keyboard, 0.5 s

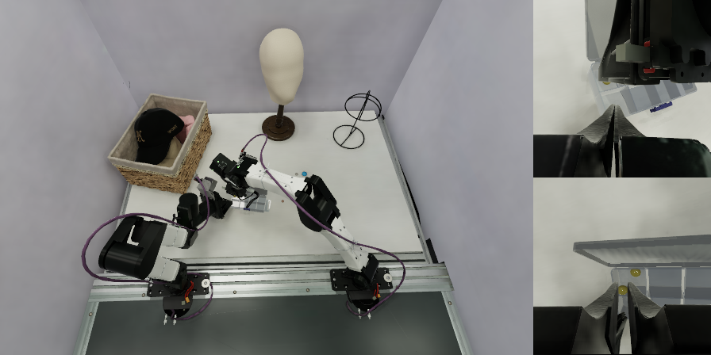R -120 905 492, -8 90 42, 94 21 -27, 10. L -141 905 450, 59 32 74, 79 -38 -47, 0. Camera 945, 0 85 53, 100 0 0

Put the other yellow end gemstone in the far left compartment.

R> f2 z15
